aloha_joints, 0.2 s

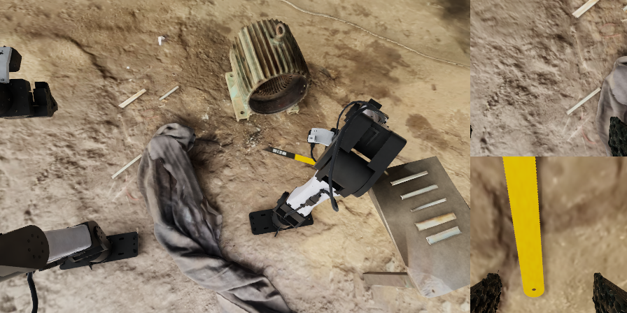R joints -49 92 56 -50 0 -111, 182 -475 57, 4 -5 -100, 88 -47 6, 65. L joints 12 77 99 -85 6 11, 272 307 320, 46 0 -89, -1 -100 -1, 94. Camera -103 -22 778, 40 -16 -90, -18 -98 10
[0.209, 1.344, 1.734, -1.484, 0.099, 0.189, 1.00, -0.857, 1.600, 0.976, -0.878, 0.000, -1.942, 0.70]

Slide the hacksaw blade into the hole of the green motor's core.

[0.209, 1.344, 1.734, -1.484, 0.099, 0.189, 1.00, -0.851, 1.609, 0.972, -0.933, -0.004, -1.972, 0.71]
